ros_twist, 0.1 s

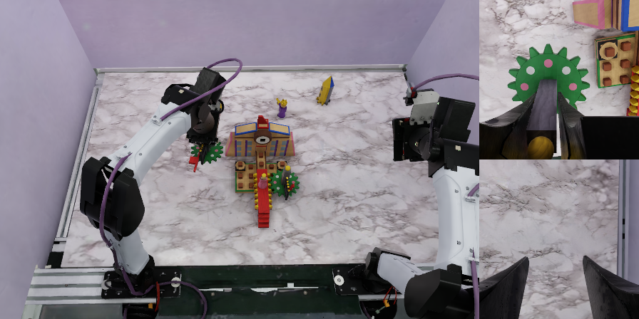R 280 -375 224, 70 -12 -70, 1 -99 17, 56. L 343 134 153, 39 -7 -92, -17 -98 0, 18. Camera -166 52 944, 50 -1 -87, -1 -100 0

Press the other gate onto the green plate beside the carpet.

right_twist: {linear: {x: 0.000, y: 0.000, z: 0.000}, angular: {x: 0.00, y: 0.00, z: 0.00}}
right_gripper: {position: 0.056}
left_twist: {linear: {x: -0.090, y: -0.089, z: 0.011}, angular: {x: 0.00, y: -0.12, z: 0.24}}
left_gripper: {position: 0.000}
